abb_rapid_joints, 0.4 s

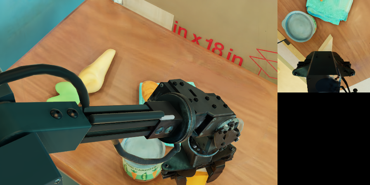R joints -20 5 32 1 54 -74, 251 -87 64, -3 1 -100, 81 -59 -3, 33. Camera 23 -163 606, 45 34 -83, 60 -80 0
MoveAbsJ [-20.1,5.4,32.2,0.6,53.8,-74.2], vmax, fine, tool0;
g_MoveTo 33.0;

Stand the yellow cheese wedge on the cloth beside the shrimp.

MoveAbsJ [-8.7,7.9,18.2,0.7,63.7,-63.3], vmax, fine, tool0;
g_MoveTo 0.0;
